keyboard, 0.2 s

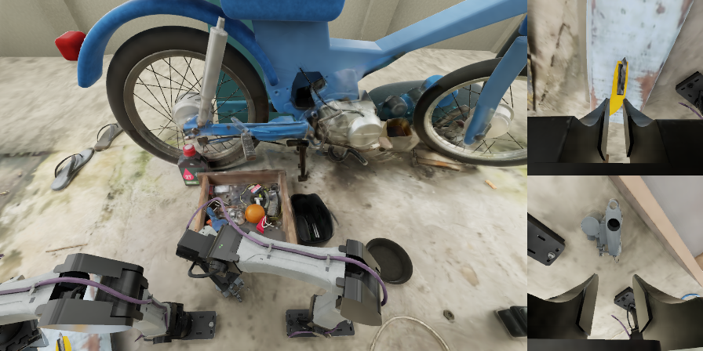R -69 667 196, -13 96 25, 67 -10 74, 46. L -494 646 33, -14 99 8, 78 7 62, 17. Camera 820, 2 76 65, 100 -3 0

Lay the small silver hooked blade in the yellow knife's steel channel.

L> r3
